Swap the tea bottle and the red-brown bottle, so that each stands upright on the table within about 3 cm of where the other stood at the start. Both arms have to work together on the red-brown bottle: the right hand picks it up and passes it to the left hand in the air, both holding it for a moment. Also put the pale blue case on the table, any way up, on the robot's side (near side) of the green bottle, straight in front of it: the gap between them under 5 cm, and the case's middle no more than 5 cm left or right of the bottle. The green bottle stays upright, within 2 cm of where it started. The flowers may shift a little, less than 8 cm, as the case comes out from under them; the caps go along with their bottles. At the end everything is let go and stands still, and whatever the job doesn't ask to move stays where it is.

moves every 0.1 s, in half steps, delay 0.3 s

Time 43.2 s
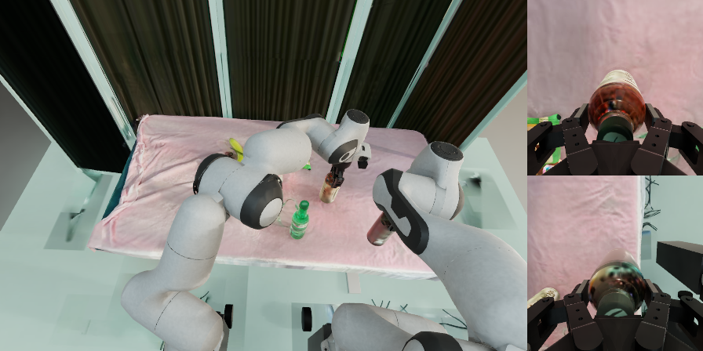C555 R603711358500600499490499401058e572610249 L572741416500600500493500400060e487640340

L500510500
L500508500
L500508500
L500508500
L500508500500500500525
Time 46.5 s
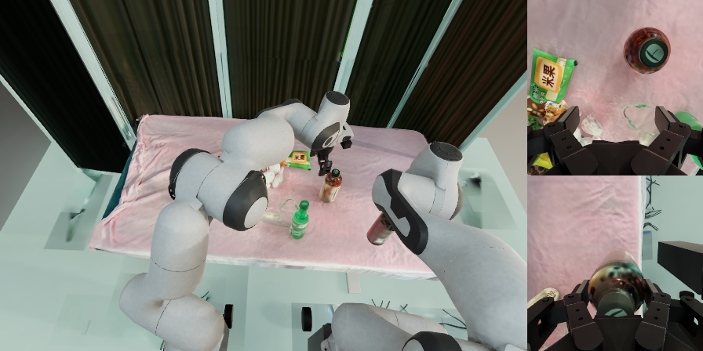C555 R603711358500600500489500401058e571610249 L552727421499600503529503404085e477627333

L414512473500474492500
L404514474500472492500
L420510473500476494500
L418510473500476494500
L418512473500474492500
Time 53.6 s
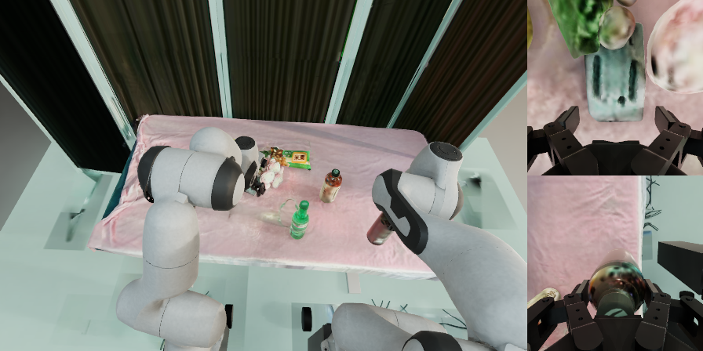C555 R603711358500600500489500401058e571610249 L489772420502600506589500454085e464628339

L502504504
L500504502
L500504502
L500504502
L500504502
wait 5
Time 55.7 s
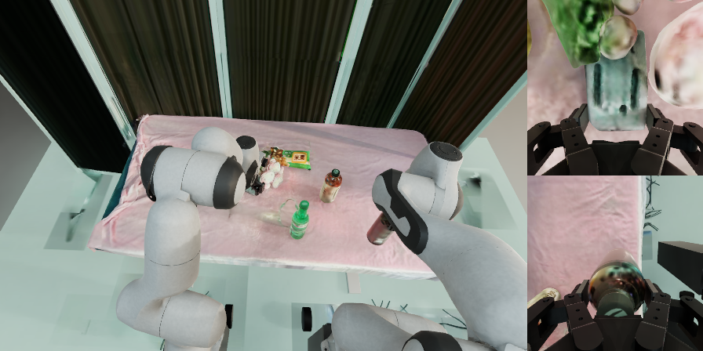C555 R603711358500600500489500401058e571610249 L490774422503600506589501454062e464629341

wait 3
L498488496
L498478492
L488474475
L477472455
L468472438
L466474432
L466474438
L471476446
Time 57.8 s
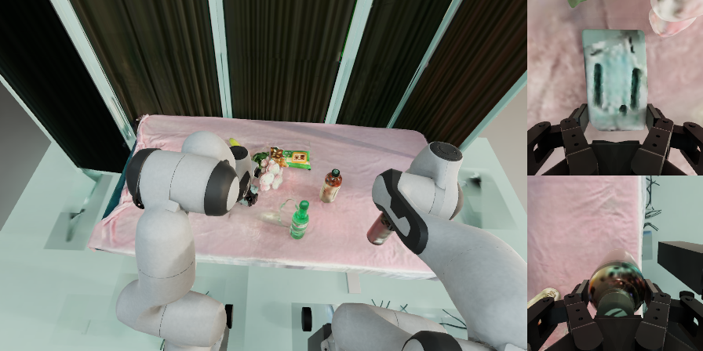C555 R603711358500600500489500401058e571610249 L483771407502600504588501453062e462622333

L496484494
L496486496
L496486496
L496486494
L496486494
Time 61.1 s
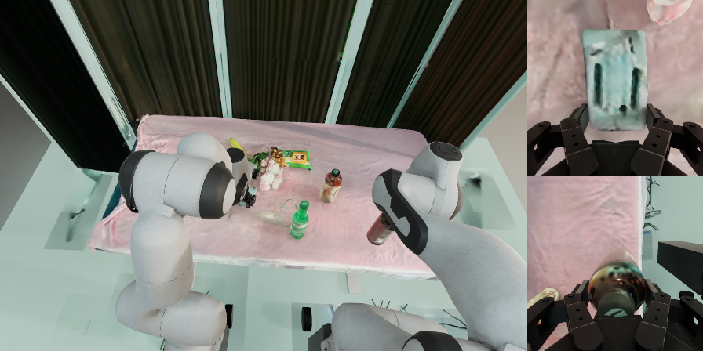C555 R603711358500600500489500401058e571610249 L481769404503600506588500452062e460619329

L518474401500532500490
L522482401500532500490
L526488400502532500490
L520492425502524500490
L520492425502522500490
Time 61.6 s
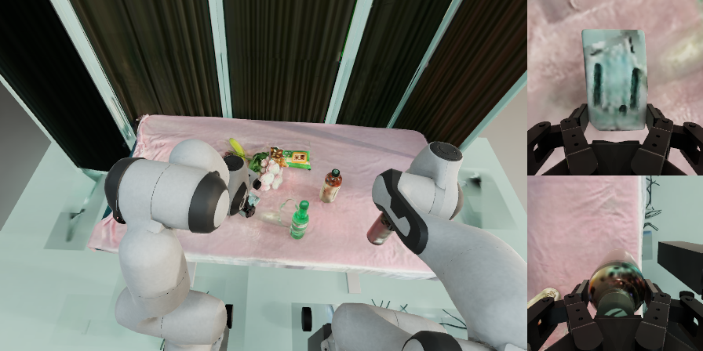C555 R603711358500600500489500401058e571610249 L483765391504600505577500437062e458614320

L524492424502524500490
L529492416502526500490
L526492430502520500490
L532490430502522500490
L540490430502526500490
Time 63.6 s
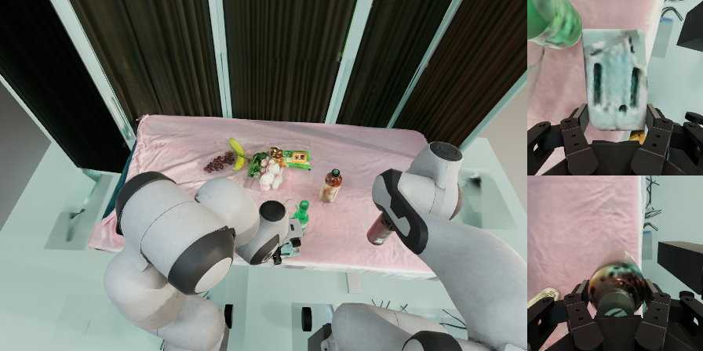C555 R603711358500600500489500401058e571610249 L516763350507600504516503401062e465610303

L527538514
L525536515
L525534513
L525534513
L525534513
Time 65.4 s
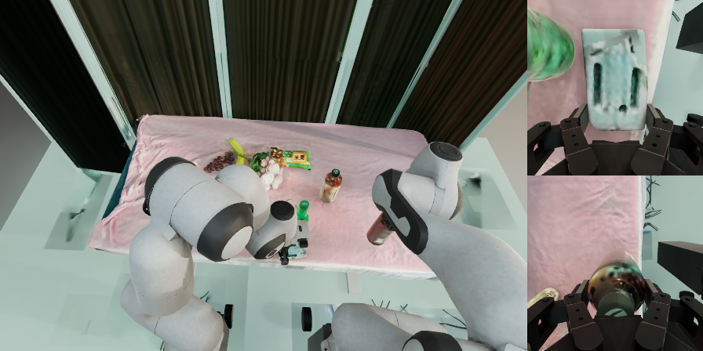C555 R603711358500600500489500401058e571610249 L523772353507600501513500401062e472615316

hold
hold
hold
hold
L498500500500500500514
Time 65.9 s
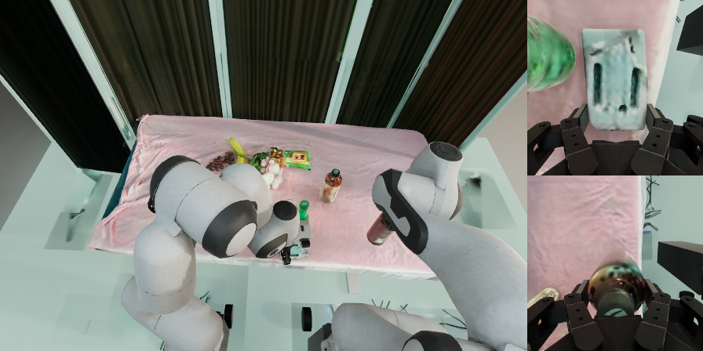C555 R603711358500600500489500401058e571610249 L524773353507600501513500401062e473616317

L498500500500500500514
L498500500500500500514
L500500500500500500509
hold
hold
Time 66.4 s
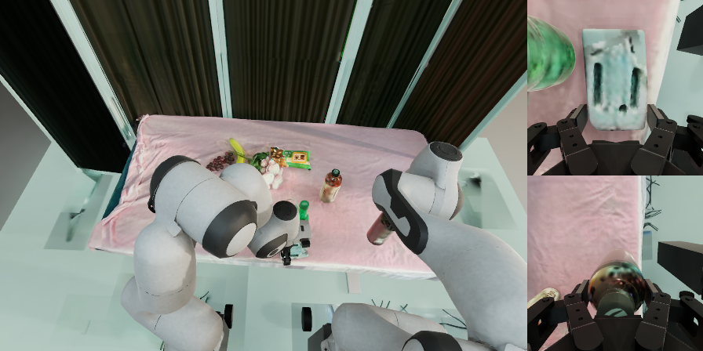C555 R603711358500600500489500401058e572610249 L524773353507600501513500401071e473616317

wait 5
R483494513 L498480498
R465490526 L496462496
R444484543 L489436487496502494500
R429480556 L477414479491504488500
R422480563500504502490 L460400472489508487500
R441486550 L450420475493508490500
R443486549 L441420481493510488509
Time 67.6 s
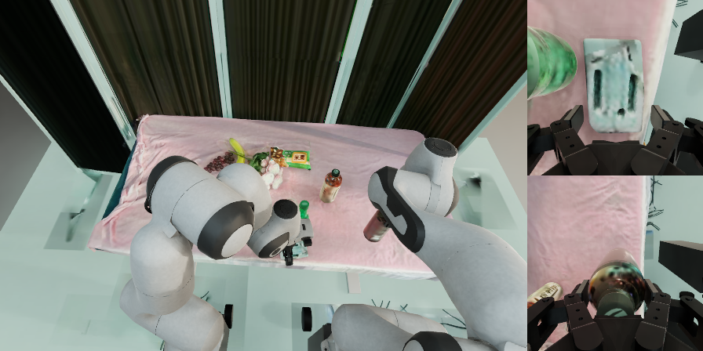C555 R599709361500600500492500400058e572610250 L527770353510599499514498401076e471615315

R441486552498506500490 L439418486491512485509
R431482558 L439412490487512481507
R439486550 L449424491491510483500
R435486552498504502490 L448426503491510481500
R433486556498504502490 L446430509489510479500
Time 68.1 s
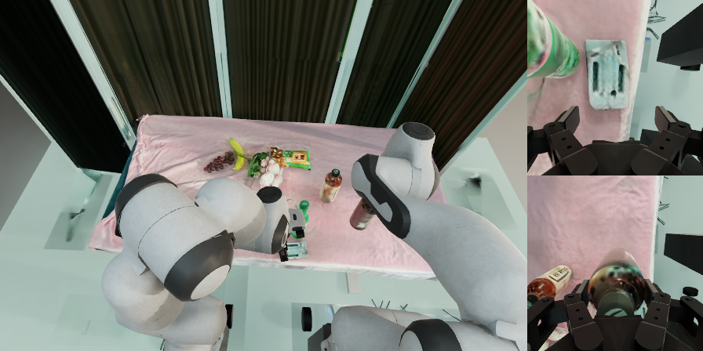C555 R587705371501600501493501400058e573608256 L522756351520598492510489401085e464609299

R427484560498506502490 L441430518486512475500
R439488552498506502490 L455440515489510477500
R435488552496506502490 L467446516494506472500
R431488552496506502490 L477452515498506470500
R423486555498506502490 L481452515500504466500
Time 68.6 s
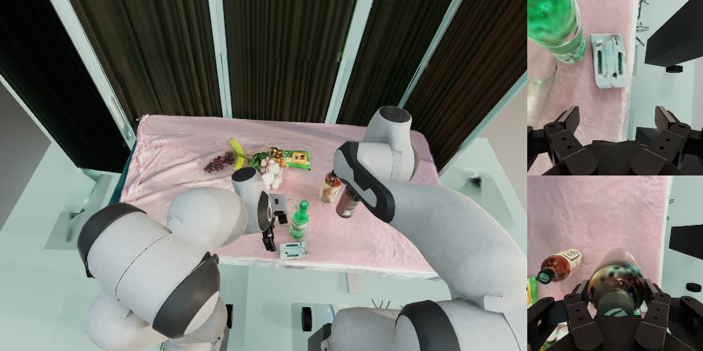C555 R575702380501600501495501400058e572607263 L511745355529594484504482402085e460607286

R435490546498506502490 L487458511502504470500
R428494542498506502490 L489458511504502468500
R424494541498506502490 L491456511506502466500
R414494543498506502490 L489454513508502461500
R428496536498506502490 L491458511506502468500
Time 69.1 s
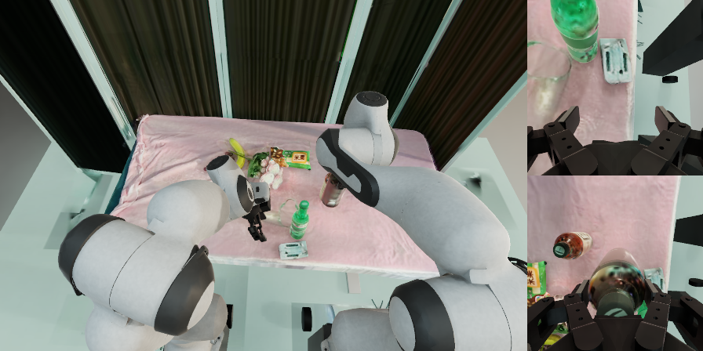C555 R563699388501600501496501400058e572606271 L505739361542589482501480402085e457606284

R422500529498506502490 L491458513508502465500
R417504525496506502490 L493456512510502463500
R409506521496506502490 L491452517510500459500
R423506519498506502490 L495456514510500465500
R420510509498506502490 L493454516510500465500
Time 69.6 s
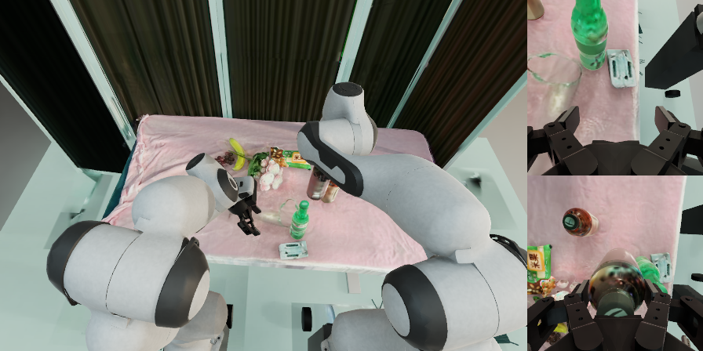C555 R549697394501600501497501400058e570606278 L500734364555582485499483402085e454606284

R420514501498506502490 L495452520512502463500
R412518495 L493450522512500459500
R426516494 L497458520510500465500
R425522486 L495460522510500463500
R427526480500504502490 L496458526512500461500
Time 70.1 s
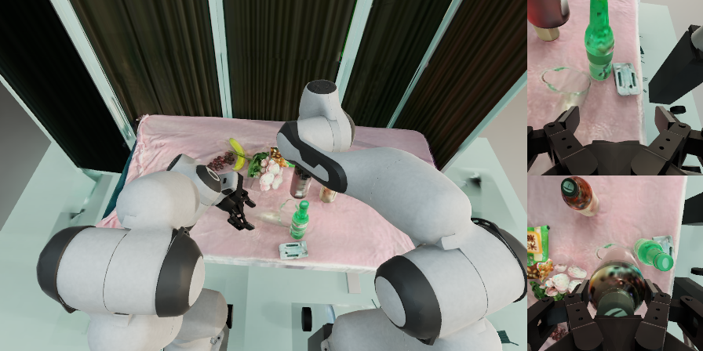C555 R534698395501600500498500400058e568607283 L496729368568572489498486401085e452606285

R420530475 L494454530512500459500
R433528480502504504490 L496460528512500465500
R434532472504506504490 L496460530512500465500
R440536469504506504490 L498458528512500463500
R446538465504506504490 L498458528512500463500
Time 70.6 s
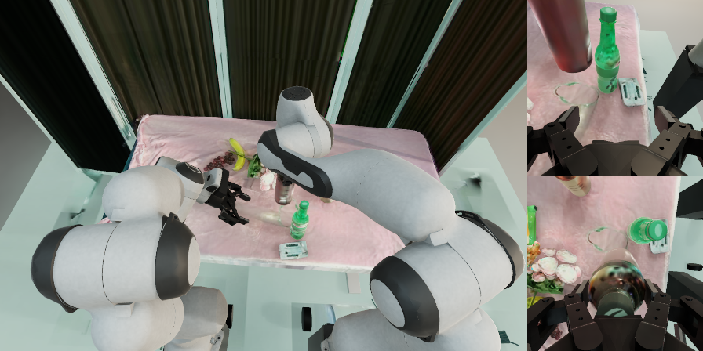C555 R520702390502600498499498400058e567607285 L491724371579560492498490401085e450606288

R450536467504506504490 L498462528512498467500
R460530474504508504490 L500466526512498471500
R469526480504508506490 L503466522512500473500
R475524483504508506490 L507466520511500475500
R479522485504508506490 L507468518511500477500
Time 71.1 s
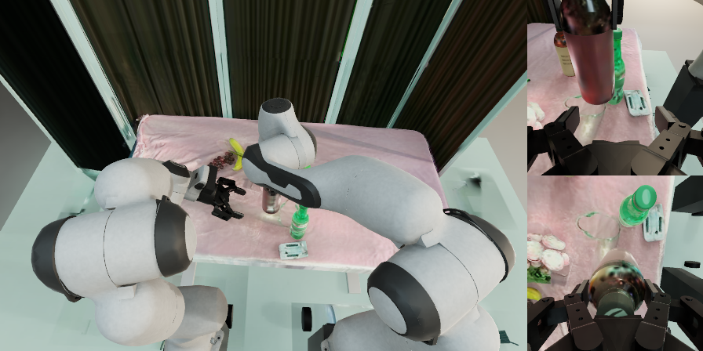C555 R510706384502600498500498400058e565607285 L488721375587549495498493400085e448606294

R481522487504508504490 L507468518511500479500
R481520487506508504490 L507470516511498481500
R481518487506508504490 L507470516511498481500
R483518487506506504490 L507468516511498481500
R485516489504506504490 L509468515511498481500
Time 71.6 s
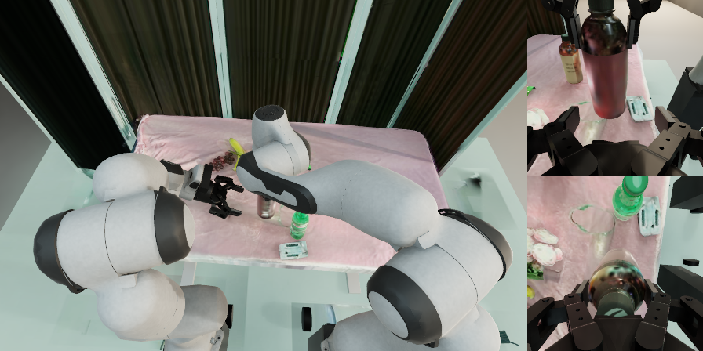C555 R506708381502600497500497400058e564607285 L487719377590543495497494400085e446607297

R492514492504508504490 L509470514511498483500
R494512496504508504490 L511472511511500483500
R496510500506508504490 L513474509511500485500
R496510500506508506490 L513474509509500485500
R496510500506508506490 L513474509509498487500
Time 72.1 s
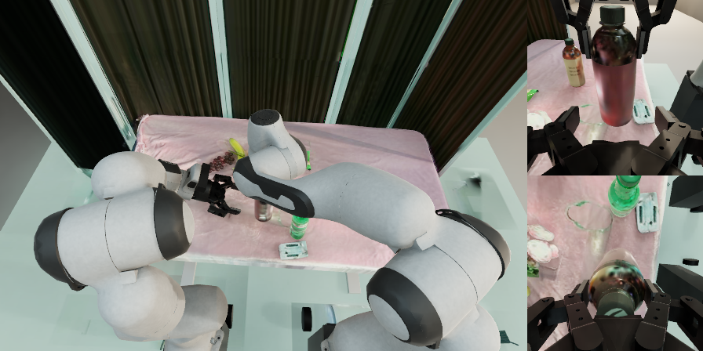C555 R504710379502600498501498400058e564607285 L486718377591540496498495400085e446607299

R496510498504508504490 L513474511509498487500
R496510498504508504490 L513474511509498487500
R496508498504508504490 L513474509509498487500
R496508498504506504490 L513474509509498487500
R496508498504506504490 L513474509509498487500
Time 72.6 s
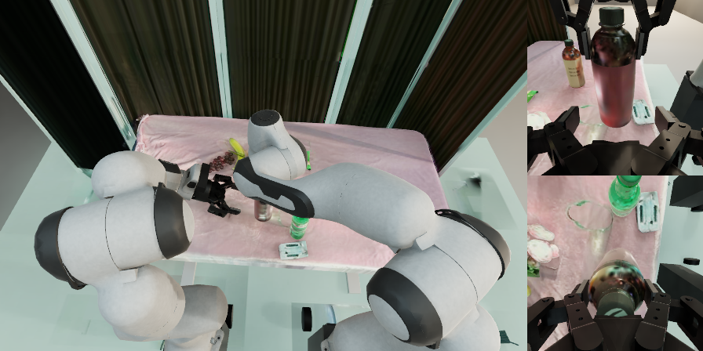C555 R504710379502600498500498400058e564607285 L486718377592540496497495400085e446607299

R496508498504506504490 L513474509509498487500
R496508498504506504490 L513474509509498487500
R496508498504506504490 L508478508507500490500
R498508498504506504490 L506486504506500494500
R500506498502506502490 L504492502
L504496502
L504496500
R502496500 L504496500
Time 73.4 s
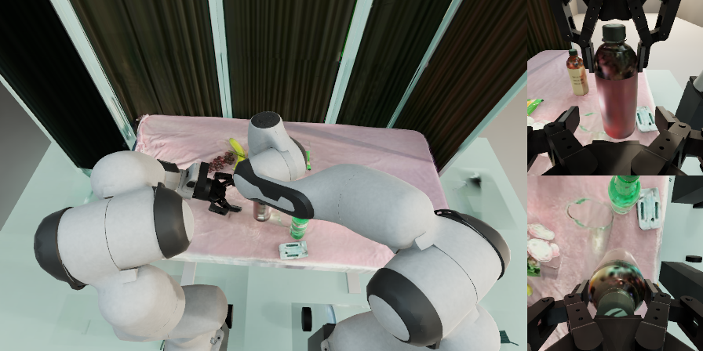C555 R503711379501600499499499400058e564607285 L487716379594535498498499400085e446607299

R502496500 L504496500
R502496500 L504496500
R502496500 L504496500
R502496500
R502496500
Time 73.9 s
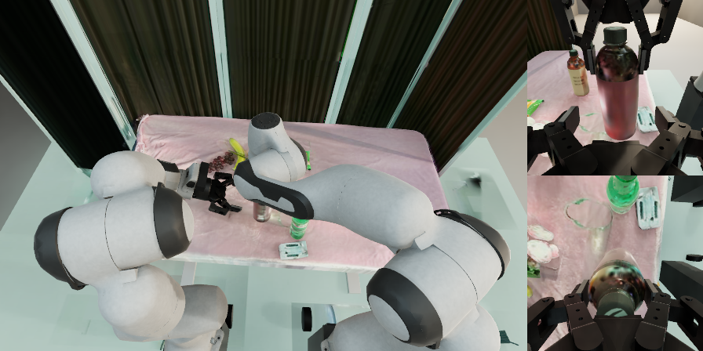C555 R503711379501600499497499400058e564607285 L487715379594535498498499400085e446607299

R504498500
hold
hold
hold
hold
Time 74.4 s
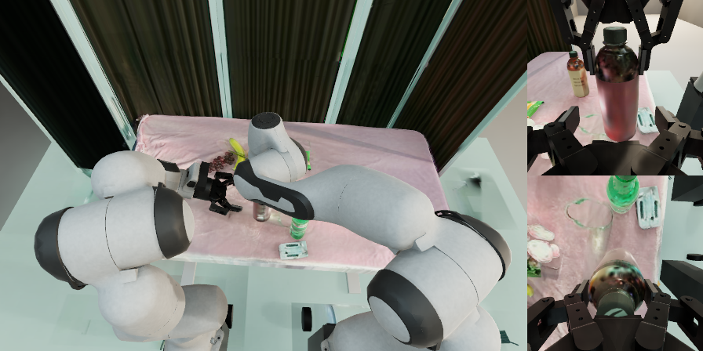C555 R503711379500600499497499400058e564607284 L487715379594535498498499400085e446607299

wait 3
L518506499
L538512498
L562522496
L572532494
L570540492
L560542492
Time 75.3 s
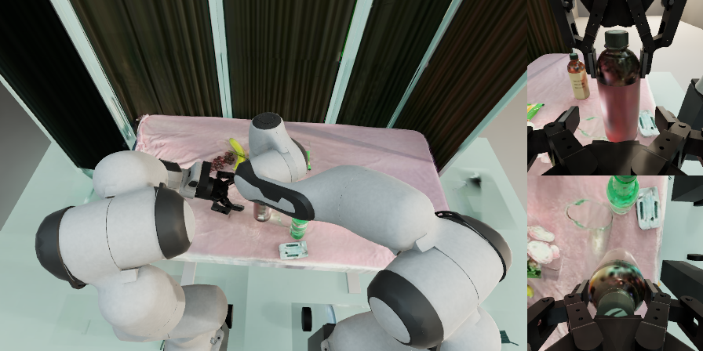C555 R503711379500600499497499400058e564607284 L490714379594533498498500400085e446607299

L542538494
L532534496
L526530498
L522528499
L522528497
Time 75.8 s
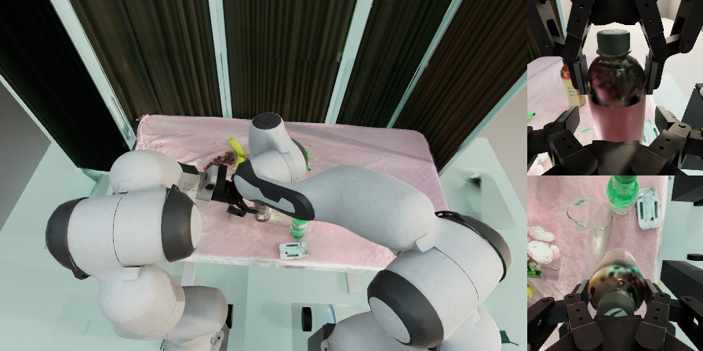C555 R503711379500600499497499400058e564607284 L502717378594533497497500400085e449608301

L520528497
L520528497
L520528497
L516526497
L510526495
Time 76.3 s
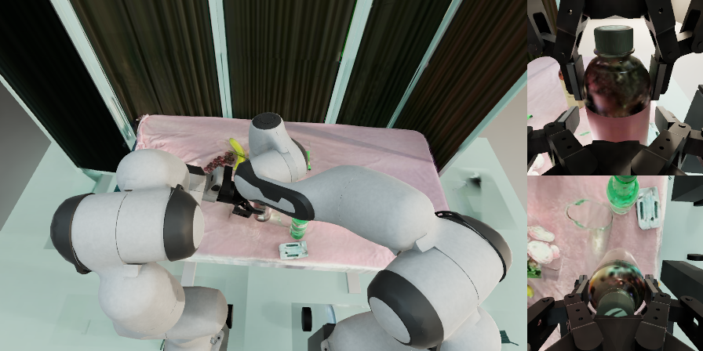C555 R503711379500600499497499400058e564607284 L506719378595533497497500400085e449608302

L506524496
L502522498
L502520498
L502520498
L502520498
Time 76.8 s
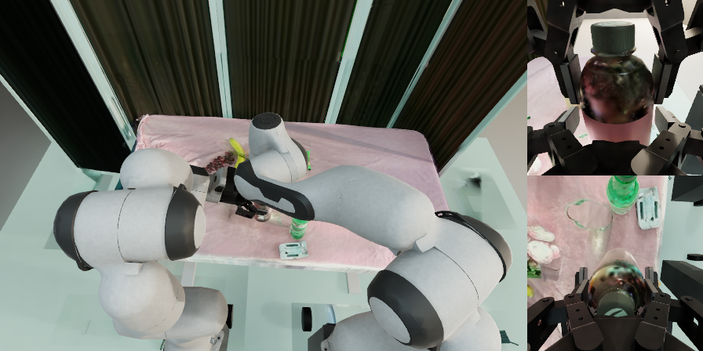C555 R503711379500600499497499400058e564607284 L508720378595533497497500400085e450608303

L502520498
L502520498
L502518496
L502512496
L500506498
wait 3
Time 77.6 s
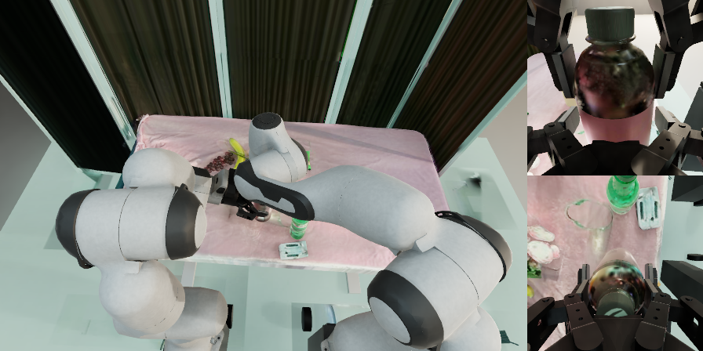C555 R503711379500600499497499400058e564607284 L509722378594535498498499400085e450608303

L498500500500500500460
L498500500500500500460
L498500500500500500460
L498500500500500500460
L498500500500500500460
L500500498500500500460
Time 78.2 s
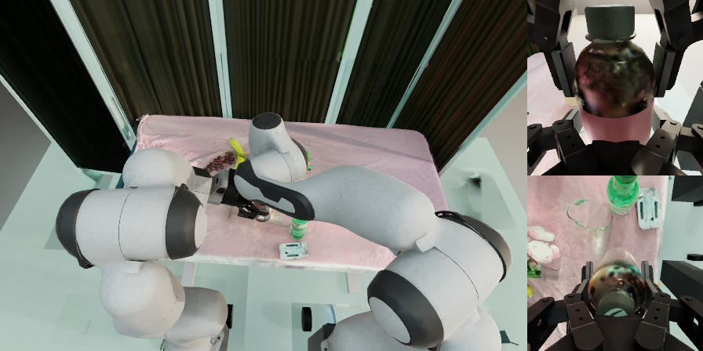C555 R503711379500600499497499400058e564607284 L508722378594535498498499400068e450608303

L500500498500500500460
L500500498500500500460
hold
hold
hold
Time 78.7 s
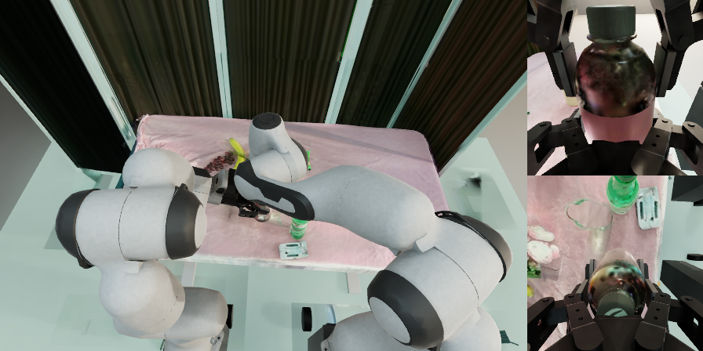C555 R503711379500600499497499400058e564607284 L508722378594535498498499400060e450608303

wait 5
R500500500502500500527
R500500500502500500527
R500500500502500500527
R500500500500500500521 L500496500
R500508498498500500512 L502488506
R500514496 L503486510
R502516496 L503486512
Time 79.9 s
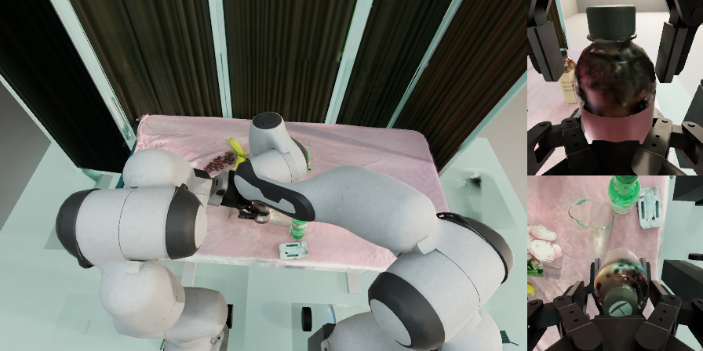C555 R503709379500600501497501400078e564607283 L508724377593536498498499400060e450608303

R502516496 L503486512
R502516496 L503486512
R500516496 L503486512
R500516496 L503486512
R500516496 L503486512
R500514496 L503486510
R510498495 L482490507
R520478497 L464496502
R538458494 L436500498
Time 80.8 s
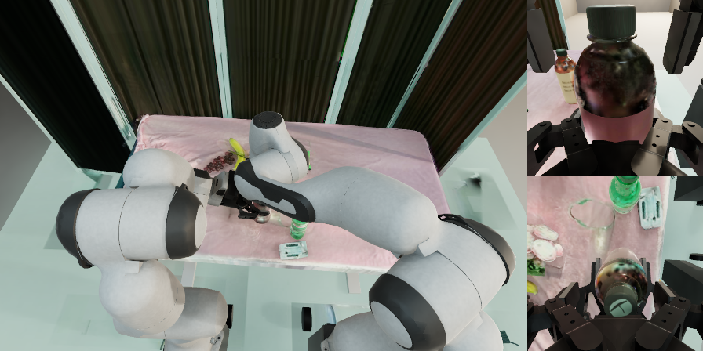C555 R503709379500600501497501400085e564607282 L508723378593536498498500400060e450608303

R553442487 L413504491
R561436482 L403508490
R567448474 L401512482498506496490
R570462468 L404514474498506496490
R576478461 L406518469498506496490
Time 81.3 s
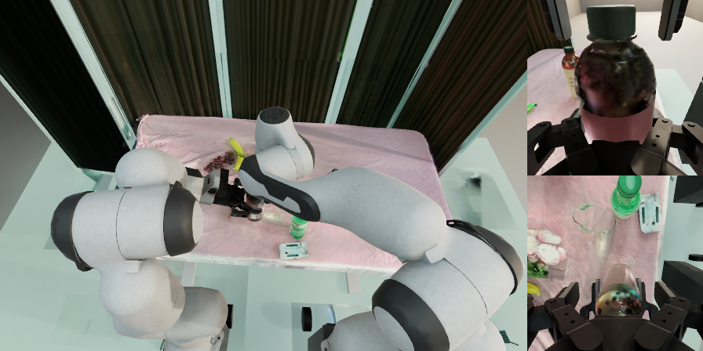C555 R508704380499600501497501400085e566607279 L500723379593536500500500400060e448608304

R558490465 L434512474498506496490
R556494465 L434516472498506496490
R554494465 L432518468498508498490
R560494462 L420522463498508498490
R546496469 L436516470498506496490
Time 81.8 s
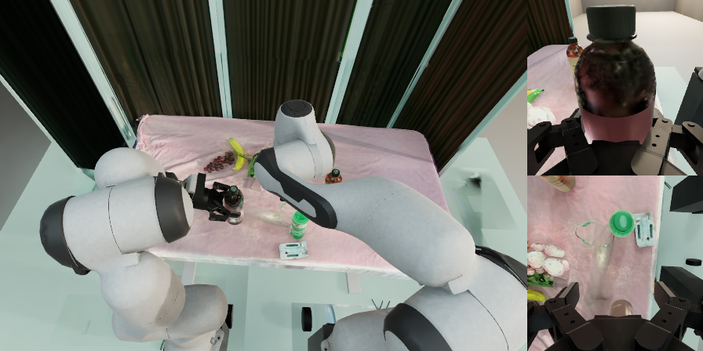C555 R519698377499600502497502400085e568606270 L483726376593535501501501400060e444609305

R540496472 L440532471498506496490
R534496472 L444548471498506496490
R534496472 L440562467496508496490
R533496474 L450576471496508496490
R527496476 L461578476496508494490
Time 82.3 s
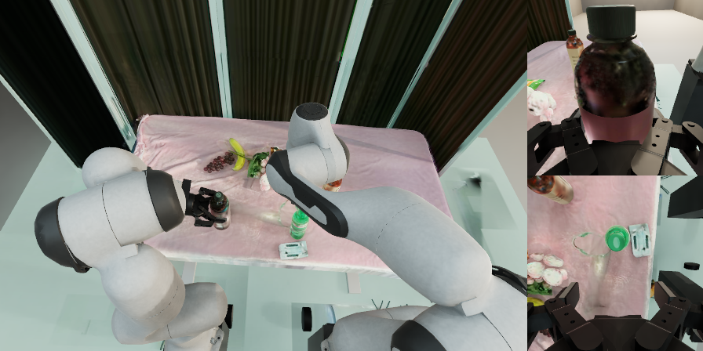C555 R527696374500600502497502400085e570607264 L471730373593536501501501400060e441610309

R521498479 L475574481496508494490
R515500481 L483566483496508494490
R513500483 L487552487498506496490
R511500483 L489542489498504496490
R509500485 L494532492
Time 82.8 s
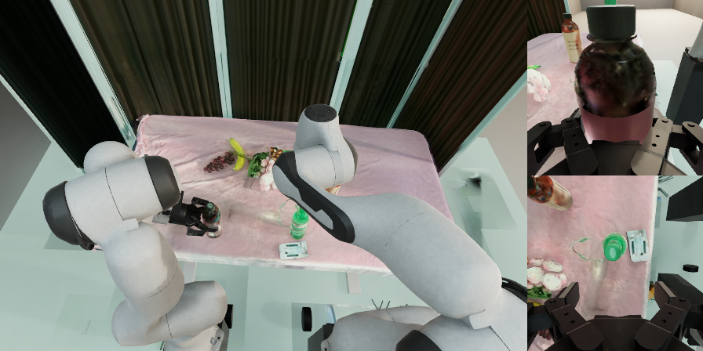C555 R531696372500600502497502400085e571607260 L464742370593536500500501400060e436615320

R509500485 L496528494
R507500486 L498524494
R507500486 L498524496
R507500486 L500524496
R509500485 L500524496
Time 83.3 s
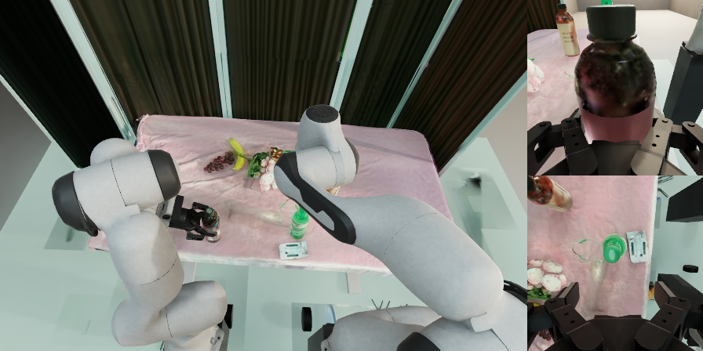C555 R532696372500600502497502400085e571607260 L463749369593536498498500400060e434619327

R507500488 L500520496
R504500492 L500516496
R502500494 L502510496
R500500494 L502506498
R500500494 L502506498
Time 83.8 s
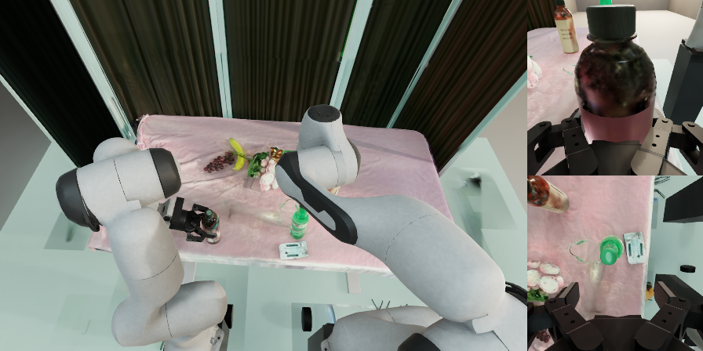C555 R533696371500600500497500400085e571607259 L462752368594535498498500400060e434621330

L502506496
L502506496
L502506496
L502506496
L502506496
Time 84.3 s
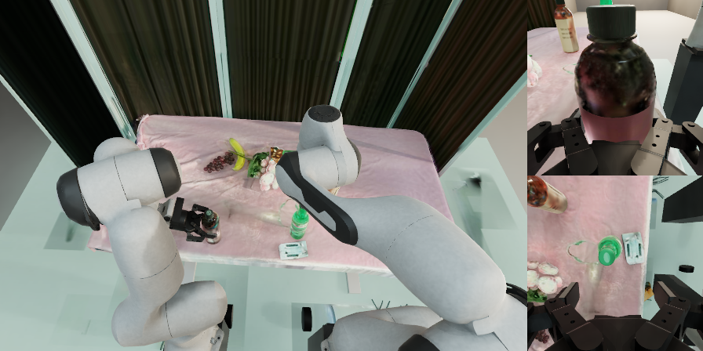C555 R533696370500600500497500400085e571608259 L462753369594535498498500400060e433622331

L502504496
L502504496
hold
hold
hold
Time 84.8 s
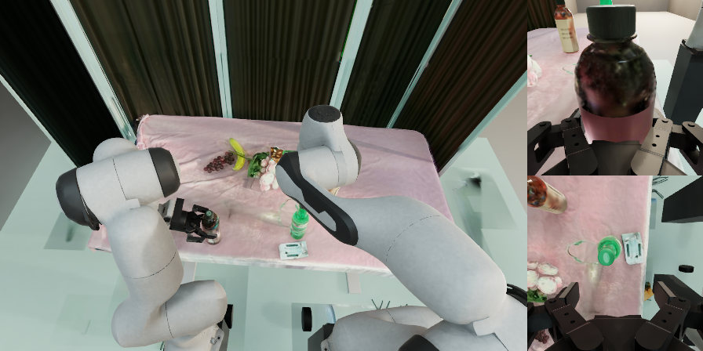C555 R533696370500600500497500400085e571608259 L462753368594534498498500400060e433622331

L502502498500500500525
L502502498500500500525
L502502498500500500525
L500502498500500500519
L500502498500500500510
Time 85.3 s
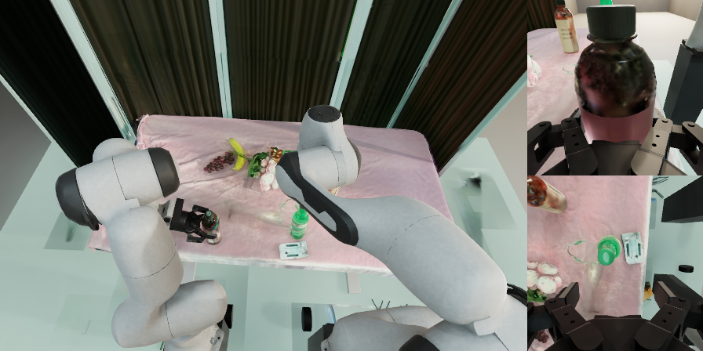C555 R533696370500600500497500400085e571608259 L462753368594534498498500400063e432622331

hold
hold
hold
hold
hold
